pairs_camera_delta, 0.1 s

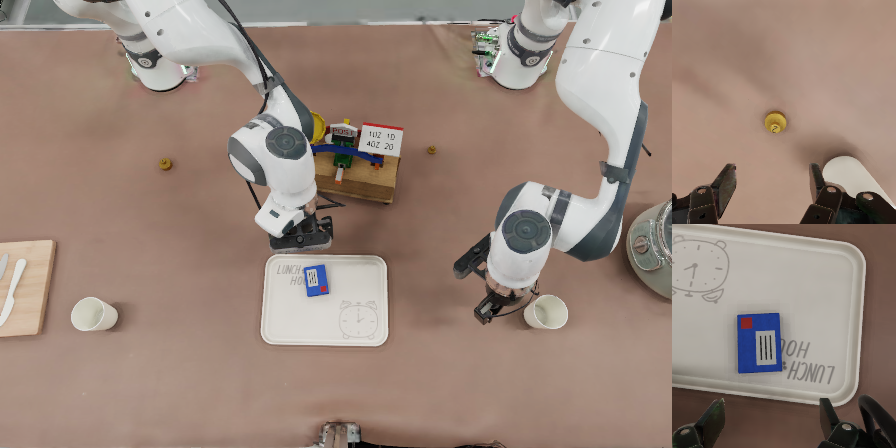R -78 57 993, 2 55 83, -99 13 -7, 75. L 362 188 935, 19 51 84, 77 -60 19, 60. Camera 1050, -2 -33 -94

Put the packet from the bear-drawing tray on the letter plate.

R: position x=+23 y=+31 z=+3 rotation rx=-0.5 ry=+2.1 rz=-1.3 grip=+1 | L: position x=+0 y=+2 z=+8 rotation rx=+0.6 ry=+0.1 rz=+1.7 grip=-1
